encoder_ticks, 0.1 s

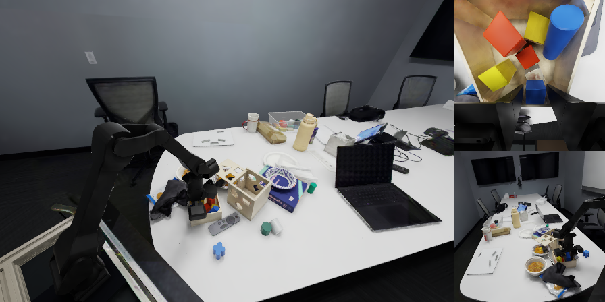R joints -4 126 68 -36 -3 35, 340 -15 53, -6 5 -100, -63 -77 0, 38. Camera 88 -341 643, 67 46 -59, 59 -81 3
2003,3484,2823,1644,2018,2449,38

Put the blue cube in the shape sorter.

2003,3483,2822,1644,2018,2449,14
